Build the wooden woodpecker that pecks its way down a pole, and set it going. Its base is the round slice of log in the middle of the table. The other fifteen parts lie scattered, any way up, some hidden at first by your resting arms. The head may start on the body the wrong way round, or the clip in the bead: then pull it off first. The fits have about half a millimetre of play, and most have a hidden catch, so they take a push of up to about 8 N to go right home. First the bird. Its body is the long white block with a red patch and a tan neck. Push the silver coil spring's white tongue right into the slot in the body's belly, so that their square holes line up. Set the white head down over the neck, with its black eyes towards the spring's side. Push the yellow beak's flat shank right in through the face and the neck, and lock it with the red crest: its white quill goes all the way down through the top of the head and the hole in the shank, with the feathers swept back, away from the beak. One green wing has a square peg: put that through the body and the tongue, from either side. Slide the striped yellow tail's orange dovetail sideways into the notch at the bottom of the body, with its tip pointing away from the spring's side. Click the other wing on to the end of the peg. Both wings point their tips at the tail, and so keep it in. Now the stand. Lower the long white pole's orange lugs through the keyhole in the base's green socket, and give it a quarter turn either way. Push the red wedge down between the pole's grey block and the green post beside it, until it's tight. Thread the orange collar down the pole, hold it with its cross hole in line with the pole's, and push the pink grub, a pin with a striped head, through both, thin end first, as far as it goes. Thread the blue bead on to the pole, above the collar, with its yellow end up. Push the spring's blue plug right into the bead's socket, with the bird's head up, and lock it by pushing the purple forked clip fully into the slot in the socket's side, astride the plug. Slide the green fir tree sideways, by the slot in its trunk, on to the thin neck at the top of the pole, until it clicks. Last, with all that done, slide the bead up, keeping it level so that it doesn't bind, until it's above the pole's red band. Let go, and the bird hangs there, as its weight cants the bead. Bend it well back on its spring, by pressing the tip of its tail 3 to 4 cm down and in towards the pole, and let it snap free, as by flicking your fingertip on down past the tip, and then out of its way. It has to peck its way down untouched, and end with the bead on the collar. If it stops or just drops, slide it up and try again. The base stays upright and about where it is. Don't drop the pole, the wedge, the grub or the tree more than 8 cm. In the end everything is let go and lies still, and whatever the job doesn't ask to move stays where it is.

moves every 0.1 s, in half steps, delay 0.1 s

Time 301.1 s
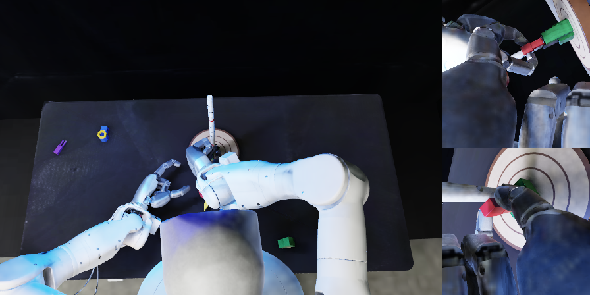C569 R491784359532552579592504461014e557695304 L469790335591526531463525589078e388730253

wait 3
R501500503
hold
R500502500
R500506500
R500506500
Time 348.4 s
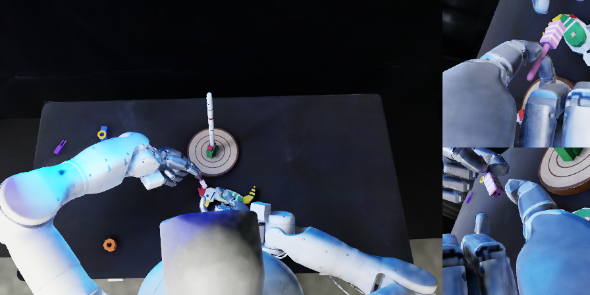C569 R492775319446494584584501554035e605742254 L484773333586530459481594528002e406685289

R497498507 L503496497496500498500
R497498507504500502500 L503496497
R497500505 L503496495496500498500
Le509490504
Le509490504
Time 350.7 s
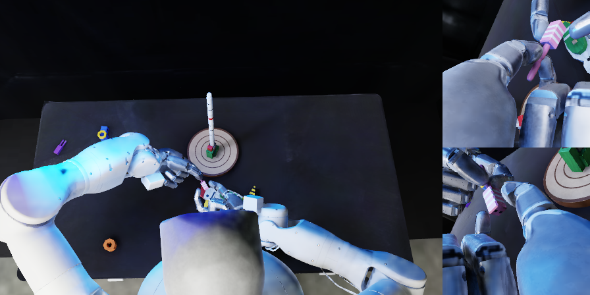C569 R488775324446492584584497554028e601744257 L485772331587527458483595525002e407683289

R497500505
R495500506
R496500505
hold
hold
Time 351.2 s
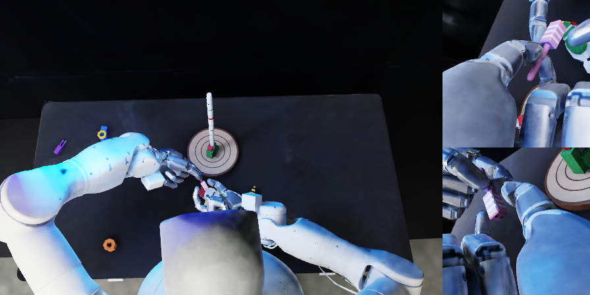C569 R487775325446492584584497554028e600745258 L485772331587527458483595525002e407683289

hold
hold
R502500501498500499473
R500500500500500500473
R500500500500500500493
R500500500500500500493
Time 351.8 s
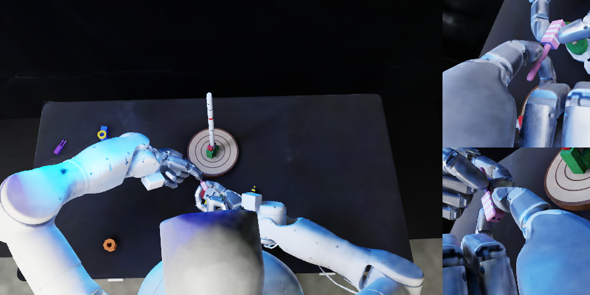C569 R487775325446492584584497554010e600745258 L485772331587527458483595525002e407683289

R500500500500500500493
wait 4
L499500502500500500520
L499500502500500500520
L500500500500500500511
hold
hold
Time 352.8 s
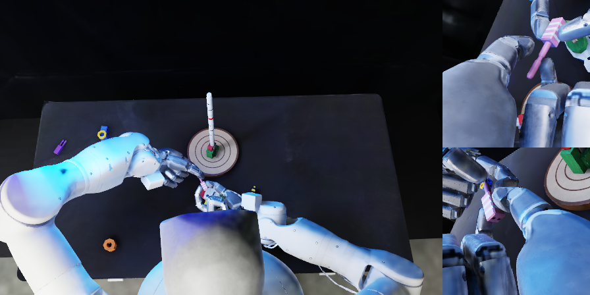C569 R487775325446492584584497554010e600745258 L485772332587527458483595526017e407683289

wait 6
L491496505
L481494509
L478494510
L481494509
L483494508
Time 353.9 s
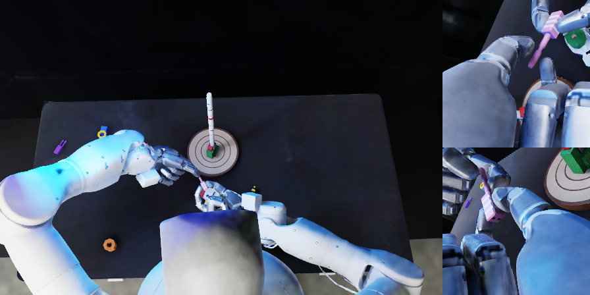C569 R487775325446492584584497554010e600745258 L481770333587527458483595525017e406683288

L485496509
L489498506e509488504
L489498504e509486504
L490494507
L490496507
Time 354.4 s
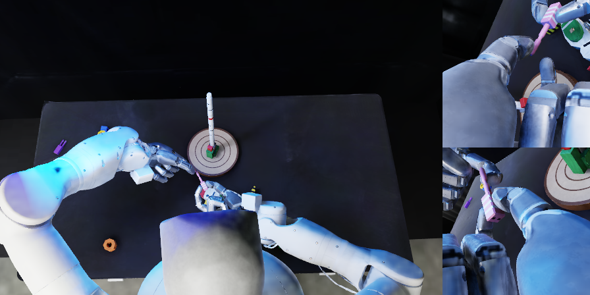C569 R487775325446492584584497554010e600745258 L478770335587527458483595525017e406681288

L491496505
L491496505
L491498505
L492498503
L493498501e507490503
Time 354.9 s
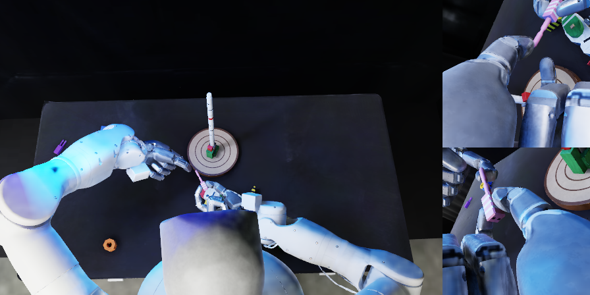C569 R487775325446492584584497554010e600745258 L476769336587527458483595525017e406681288

L494498504e509488504
L496496505
L495498502
L494498504
L494498504
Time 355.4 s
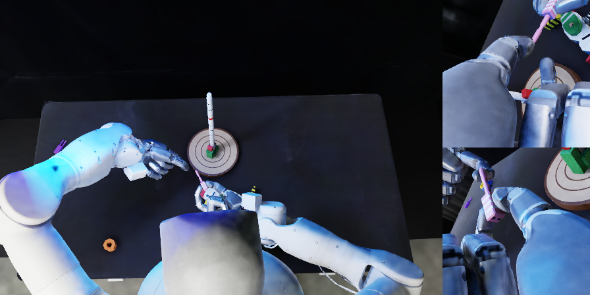C569 R487775325446492584584497554010e600745258 L474768337587527458483595525017e407679288

L494498504
L494498504
L495498502
L495498502
Le507492503
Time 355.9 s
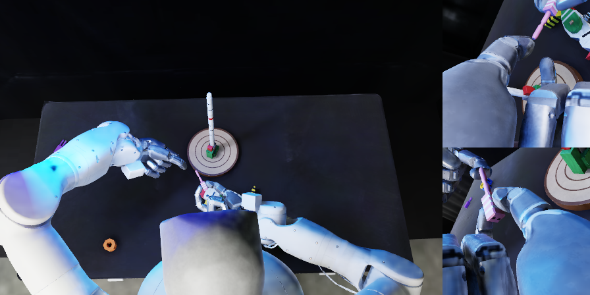C569 R487775325446492584584497554010e600745258 L472768338587527458483595525017e407679288

Le509492504
hold
hold
hold
L497504497e495502497
L489510486e481508489
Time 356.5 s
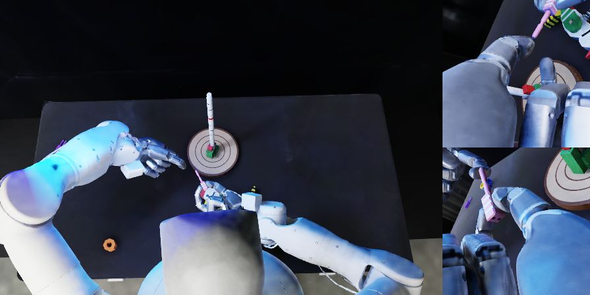C569 R487775325446492584584497554010e600745258 L472768338587527458483595525017e406679287

L479518473e464516477
L470524460504500502500e448524465
L464526453508498502500e435530450
L461522451510498502500e430534437
L456518451514496502500e429538424
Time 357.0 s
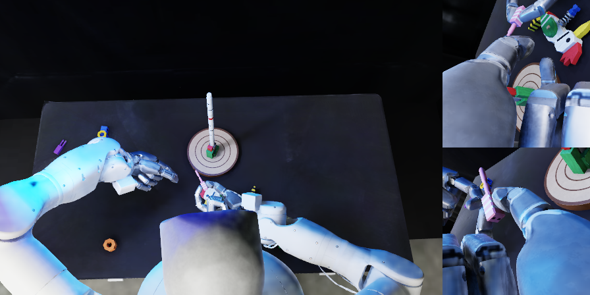C569 R487775325446492584584497554010e600745258 L465773328586530459482594530017e395685278

L453514459520494505500e432540409
L450508466525490507500e439538397
L444500472531488510500e448534388
L441490480534486513500e459530384
L437484489535482516500e472524384
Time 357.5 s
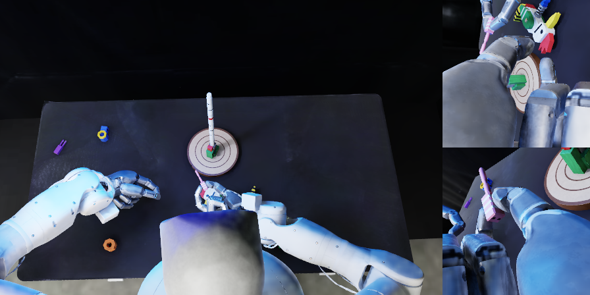C569 R487775325446492584584497554010e600745258 L452775318586544474472582549017e379694252

L434478494534482518500e483518389
L434474494531482519500e493512396
L439474494528482520500e501506408
L448472498523486517500e506504426
L460478497517490512500e505502445
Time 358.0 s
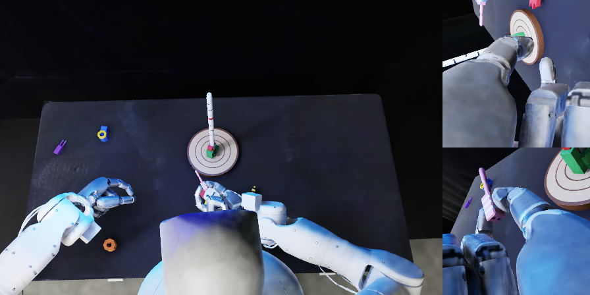C569 R487775325446492584584497554010e600745258 L435768317578562503451558565017e375698226

L477488498510494507500e503500469
L494496499e501500489
hold
hold
hold
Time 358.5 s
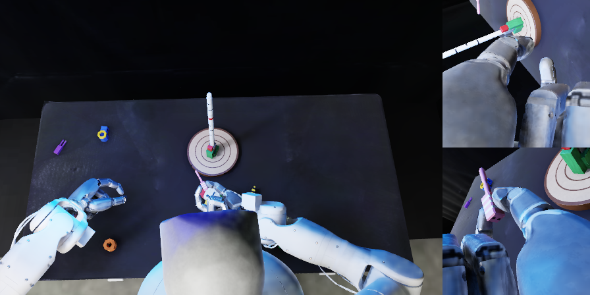C569 R487775325446492584584497554010e600745258 L431766316575565510446552566017e376698219

hold
L496502500502498501500e501500498
L486514502506496501500e501500494
L472528503513492501500e502502492
L459540499516490503500e501502487
L448550489520492505500e503502484
L444556479524494509500e504500482
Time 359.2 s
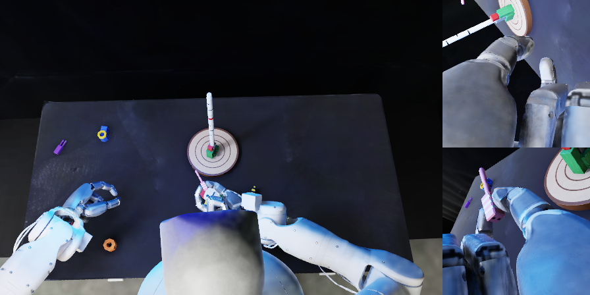C569 R487775325446492584584497554010e600745258 L424773316573565522441543568017e376699216

L444558463525498514500e505500480
L451558444524504515500e506498478
L460554429526508516500e506498478
L471550419523514517500e506498478
L483544413518518517500e507498481
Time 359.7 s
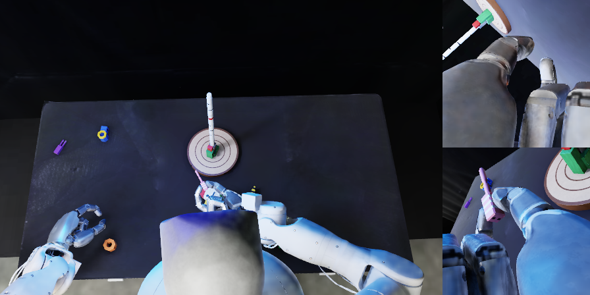C569 R487775325446492584584497554010e600745258 L411788302565567536439517578017e378698211

L494534413515520516500e506496483
L502526419512520512500e505496485
L505520436509516509500e503498488
L503510464505508504500e503500495
L501504487e501498498
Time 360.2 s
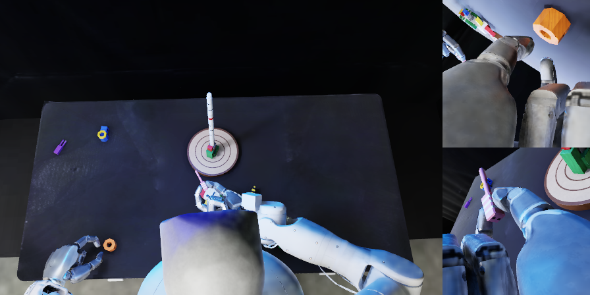C569 R487775325446492584584497554010e600745258 L410796283562570534452500588017e379698207

hold
hold
hold
hold
L500500500500500500540
L500500500500500500540
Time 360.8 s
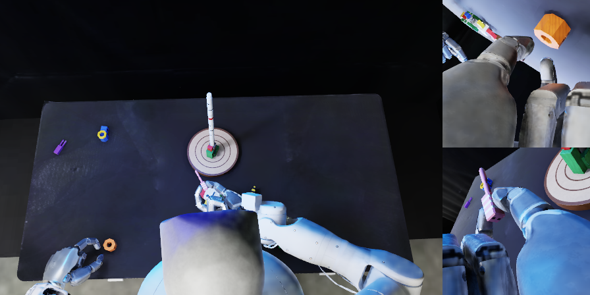C569 R487775325446492584584497554010e600745258 L410796282562571534452500588028e379698207

L500500500500500500523
L500500500500500500508
hold
hold
hold
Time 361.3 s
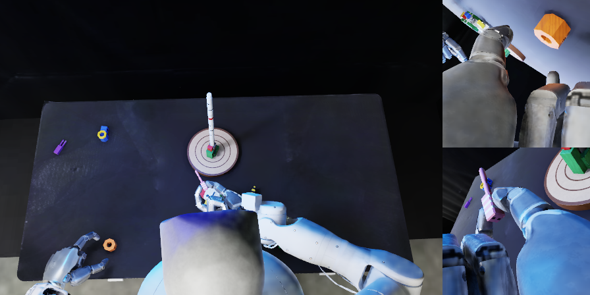C569 R487775325446492584584497554010e600745258 L410796282562571534452500588061e379698207

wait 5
L502506505500502500485
L507514510500504500485
L508514512500502500495
L506512511
L501508507
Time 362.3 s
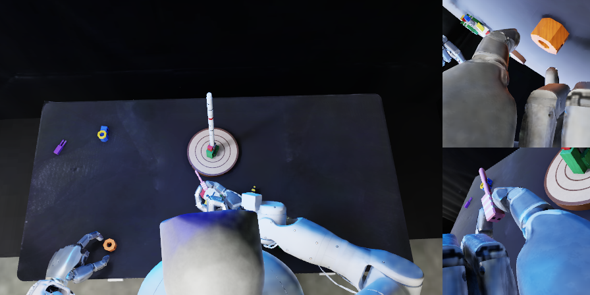C569 R487775325446492584584497554010e600745258 L411799283563571533454500589048e378700211

L502506505500502500500e503512495
L504510506e503516495
L503510508
L503508508502502501500
L501508507
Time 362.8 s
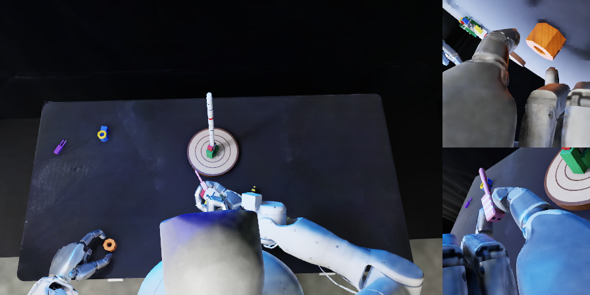C569 R487775325446492584584497554010e600745258 L412801285563571532455500589048e378702213

L504506506e504514491
L504506506e505514485
L500504504
L501504503
L502508501
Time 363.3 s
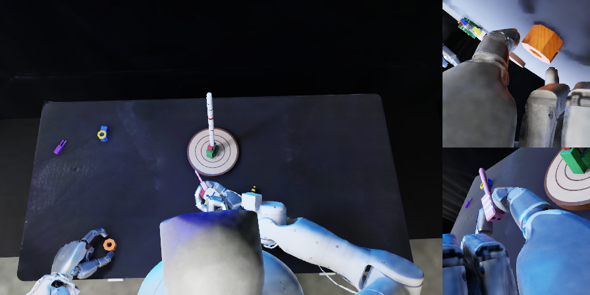C569 R487775325446492584584497554010e600745258 L413802286563570532456499590048e378705213

L502506501
L501506503
L501508503
L502506501e504512491
L502506501e504510491
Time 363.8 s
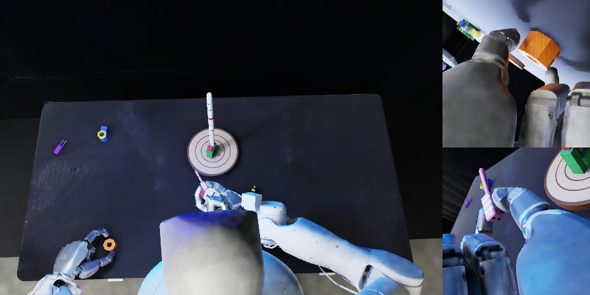C569 R487775325446492584584497554010e600745258 L413804287563570532456499590048e378707213

L502506501
L502506501
L502506501
hold
hold
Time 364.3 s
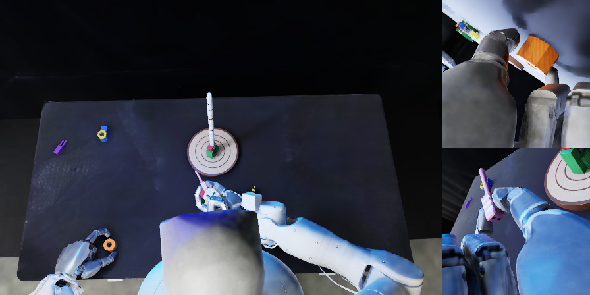C569 R487775325446492584584497554010e600745258 L414806287563570532456499590048e379709212

hold
hold
L498500499500500500460
L500500500500502500460
L500500500500502500473
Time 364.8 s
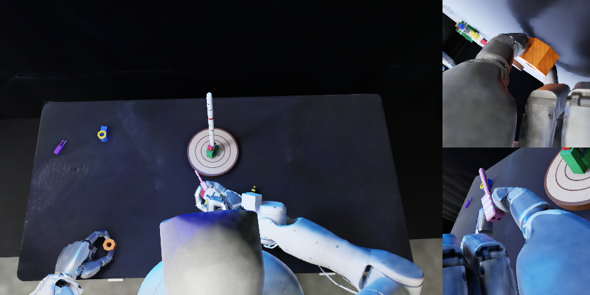C569 R487775325446492584584497554010e600745258 L414806287563571532456499590031e379708212

L500500500500500500473
L500500500500500500473
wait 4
L500488500
L500476500
L500474500
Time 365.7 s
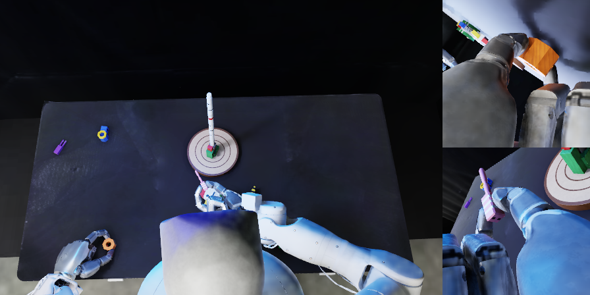C569 R487775326446492584584497554010e600745258 L414804287563570532456499590031e378707212

L500474500
L499474497
L499486497
hold
hold
